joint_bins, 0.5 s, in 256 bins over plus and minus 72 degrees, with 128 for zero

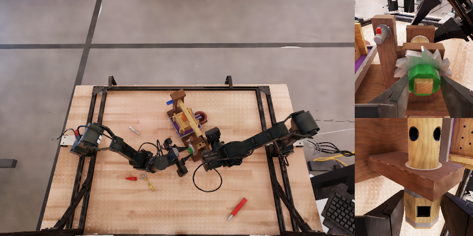R joints 16 100 53 -37 44 -14, 38 -143 78, 65 27 -71, 62 34 70, 32. L joints -14 124 51 52 -40 -14, -16 -34 75, 44 -86 -27, -89 -46 0, 30. Camera -298 5 1043, 43 1 -90, 1 -100 -1

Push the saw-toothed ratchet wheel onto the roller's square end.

128 128 128 128 128 128 62 128 128 128 127 128 128 137
